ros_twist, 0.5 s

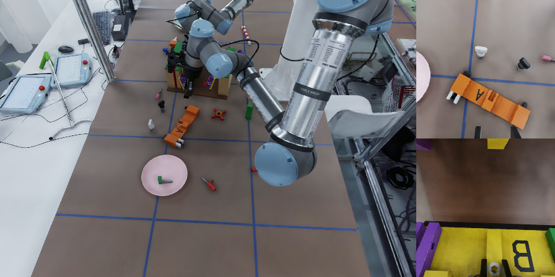R 394 -23 131, -48 8 -87, -17 -99 0, 21. L 502 327 253, 24 -4 -97, 7 -100 6, 39. Camera 377 1112 1026, 3 -58 -82, -100 -4 0

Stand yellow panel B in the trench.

right_twist: {linear: {x: 0.000, y: 0.001, z: -0.010}, angular: {x: 0.00, y: 0.00, z: 0.00}}
right_gripper: {position: 0.000}
left_twist: {linear: {x: 0.000, y: 0.000, z: 0.000}, angular: {x: 0.00, y: 0.00, z: 0.00}}
left_gripper: {position: 0.040}
